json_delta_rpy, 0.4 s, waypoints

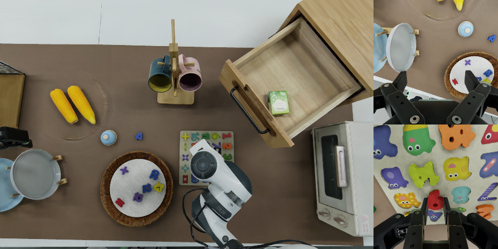R 436 -140 23, -6 -25 -97, 99 -15 -2, 27. L 489 418 355, -10 1 -100, 35 -94 -4, 87. Camera 481 -15 859, 15 0 -99, 1 -100 0

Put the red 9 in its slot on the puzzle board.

{"right": {"position": {"x": 0.1, "y": 0.1, "z": -0.2}, "grip": 0.48}, "left": {"grip": 1.00}}
